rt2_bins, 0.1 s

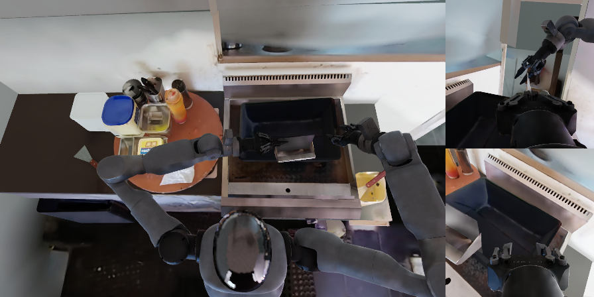R 439 -358 336, 55 26 -79, 58 -81 14, 53. L 385 -166 362, 11 -99 -7, -98 -12 15, 2. Camera -1 0 1297, 36 8 -93, 3 -100 -7

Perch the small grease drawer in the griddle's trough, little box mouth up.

0 133 121 117 136 137 109 122 111 120 125 129 113 125 255
